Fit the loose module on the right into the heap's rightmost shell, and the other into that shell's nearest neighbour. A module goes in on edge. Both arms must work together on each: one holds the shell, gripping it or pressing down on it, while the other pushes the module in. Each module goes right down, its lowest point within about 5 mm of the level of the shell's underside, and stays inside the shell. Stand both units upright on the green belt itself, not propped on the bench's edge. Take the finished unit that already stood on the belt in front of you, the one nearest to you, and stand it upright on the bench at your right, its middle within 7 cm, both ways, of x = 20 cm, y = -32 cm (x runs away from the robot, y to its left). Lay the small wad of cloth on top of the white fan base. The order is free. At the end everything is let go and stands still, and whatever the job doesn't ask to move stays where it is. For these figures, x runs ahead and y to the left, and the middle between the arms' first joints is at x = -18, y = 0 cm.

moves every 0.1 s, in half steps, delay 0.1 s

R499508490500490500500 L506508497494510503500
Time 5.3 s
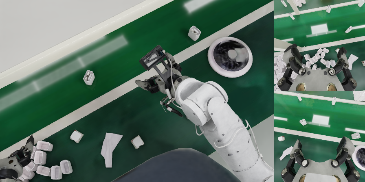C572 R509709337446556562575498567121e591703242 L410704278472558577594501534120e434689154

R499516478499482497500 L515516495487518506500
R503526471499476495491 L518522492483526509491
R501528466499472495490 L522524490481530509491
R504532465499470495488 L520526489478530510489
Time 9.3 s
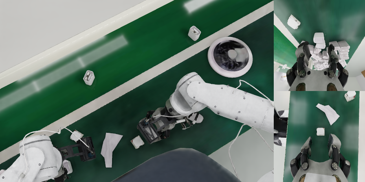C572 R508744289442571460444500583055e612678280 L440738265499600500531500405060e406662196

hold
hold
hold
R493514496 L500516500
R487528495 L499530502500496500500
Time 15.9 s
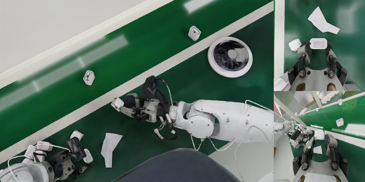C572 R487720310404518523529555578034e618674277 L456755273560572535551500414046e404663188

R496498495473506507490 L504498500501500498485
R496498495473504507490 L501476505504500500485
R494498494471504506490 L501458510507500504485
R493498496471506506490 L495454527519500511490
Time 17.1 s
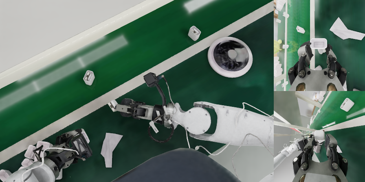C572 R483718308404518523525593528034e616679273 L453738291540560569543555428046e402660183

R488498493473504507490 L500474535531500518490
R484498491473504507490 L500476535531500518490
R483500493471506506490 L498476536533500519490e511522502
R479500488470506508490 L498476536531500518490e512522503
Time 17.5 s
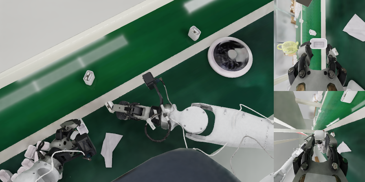C572 R480718307405519523521598507034e614682272 L452731299533546582532576444046e404662184

R475498488472506509490 L495476536531500518490
R468500484475504506490 L496476535529500517490
R467500485481504505490 L497484529524500514490
R470498487485504505490 L499488522519500511490
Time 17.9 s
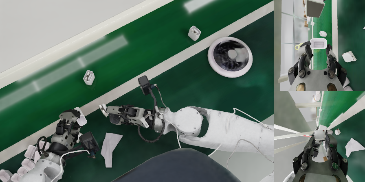C572 R474717304404518523516598488034e610686270 L452725307528530591522591463046e406666186

R483500493492502502490 L498496511510500506490
R485502494495500501490 L499496509509500505490
R482500494494500503490 L498494511510500506490
R483500493492502502490 L498494511509500505490
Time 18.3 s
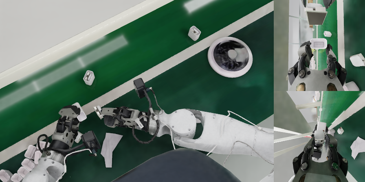C572 R471717303404518523514598484034e608689269 L451724309526525593518594470046e407667188

R486500492493502500490 L498496508507500504490
R486498492 L499496509509500505490
R486498492495500501490 L499496509509500505490
R485498494494500503490e486514487 L500498507507500504490
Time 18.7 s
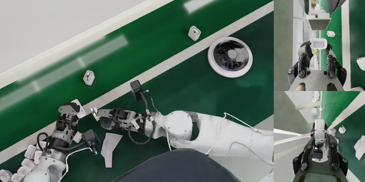C572 R469717301404519523514597479034e605691268 L451722311526520595514596476046e408668189

R490500497e489512487 L500498504
hold
hold
hold
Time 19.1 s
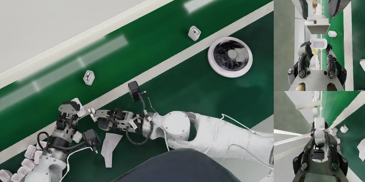C572 R468717301404518523513597478034e604692267 L451722311525519595514596477046e408669190

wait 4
R495500497
R490500494
R487498495
R487498495
R487496495500502500490
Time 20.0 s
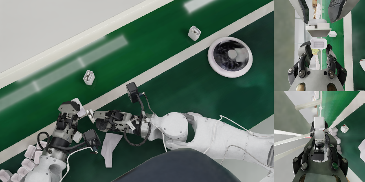C572 R466717300404518523513597478034e603693266 L451722311525519595514596477046e408669190

R486498492
R484496491
R486496492
R487496495
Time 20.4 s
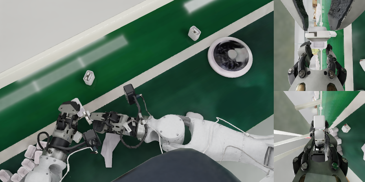C572 R463717299405518524513597477034e601694266 L451722311525519595514596477046e408669190

R487498495499500502490
R490498497
R491500499
R490498501
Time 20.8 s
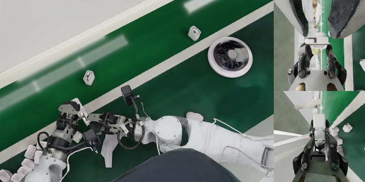C572 R462717298405518524513596477034e599695266 L451722311525519595514596477046e408669190

R490500506
R490502508
R491502511
R491500511
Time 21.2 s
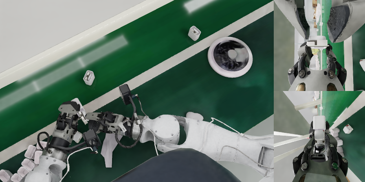C572 R460718300405518524513596477034e597695266 L451722311525519595514596477046e408669190

R491500511
R491500511
R491500511
R491502511
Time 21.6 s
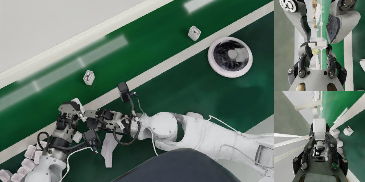C572 R458719302405518524513596477034e595696267 L451722311525519595514596477046e408669190

R491502511
R495500509
R498498503502500501514
R497500501502500501510
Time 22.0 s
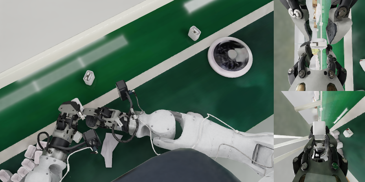C572 R458719304405518524512597477040e594696268 L451722311525519595514596477046e408669190

R500500496500500500507
R503498490
R508496486
R508500486
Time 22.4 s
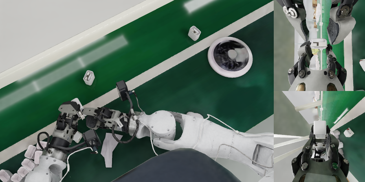C572 R458718302405518524512597477044e595696267 L451722311525519595514596477046e408669190

R508498486
R508498486
R507498488e507502488
R502504489500500500491e501506487
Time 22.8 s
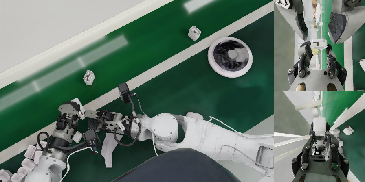C572 R460718300405518524513597477042e596696266 L451722311525519595514596477046e408669190

R496506491499500502491
R493510491500500500494
R494512490
R494510490
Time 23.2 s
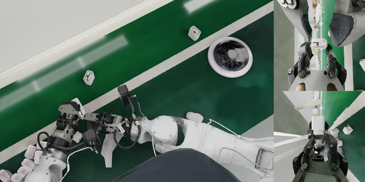C572 R459719299405518524512597478035e596697264 L451722311525519595514596477046e408669190

R495508493
R496506500
R494504506
R492502509
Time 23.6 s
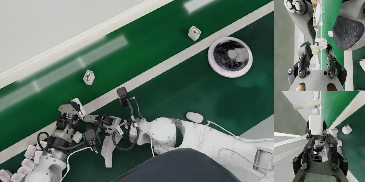C572 R458721299405518524513597477035e595697264 L451722311525519595514596477046e408669190

R491500511
R491500511
R493500512
R492500514
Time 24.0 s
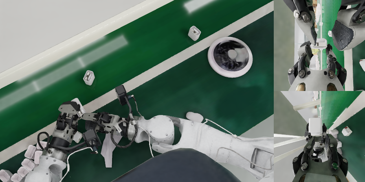C572 R457722301405518524513597477035e593698265 L451722311525519595514596477046e408669190

R492500514
R490500513
R492500514
R492500514
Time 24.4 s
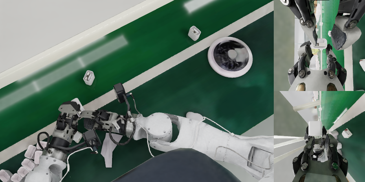C572 R455723303405518524513596477035e591698266 L451722311525519595514596477046e408669190

R492500514
R492500514
R494500515
R500500500
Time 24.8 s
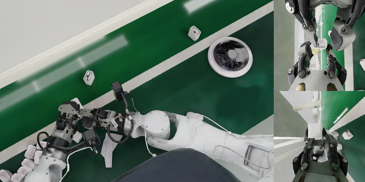C572 R454723304404518523512597477035e590698266 L450722312525519595514596477046e408669190

R500500500500500500500
hold
hold
hold
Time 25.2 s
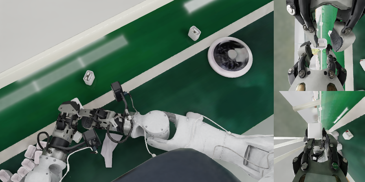C572 R454723303404518523513596477035e591698266 L451722312525519595514596477046e408669190

hold
R519494495
R538492487
R555496497508498498500
R564498514516496496500
